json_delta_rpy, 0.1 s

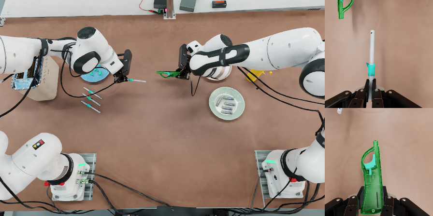R 496 -34 80, 5 53 -85, 100 -10 0, 37. L 445 252 128, -4 -22 -97, -99 11 2, 8. Camera -40 44 1050, 33 1 -95, -2 -100 -2

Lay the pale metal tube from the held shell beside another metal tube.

{"right": {"grip": 0.01}, "left": {"position": {"x": -3.6, "y": 7.8, "z": 0.1}, "rotation": {"roll": 0.0, "pitch": 0.0, "yaw": -0.7}, "grip": 0.00}}
